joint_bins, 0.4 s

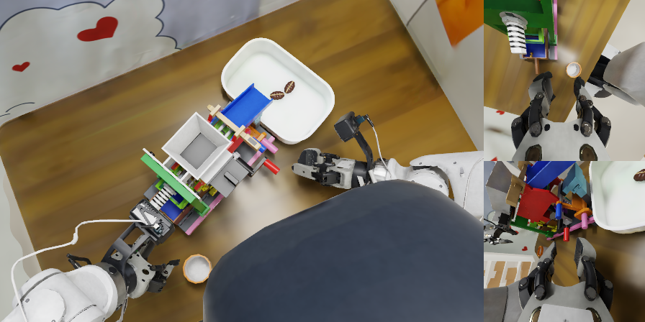R joints -42 -11 -11 -115 7 -18 -21, 306 -163 113, 60 73 -32, 30 -58 -76, 36. L joints 17 -9 1 -139 16 -6 -46, 247 151 194, 12 -49 -86, -89 -43 12, 39. Camera 179 25 1030, 20 -9 -98, -42 -91 0

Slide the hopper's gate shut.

128 128 128 128 128 128 128 76 128 137 128 129 130 121 130 83
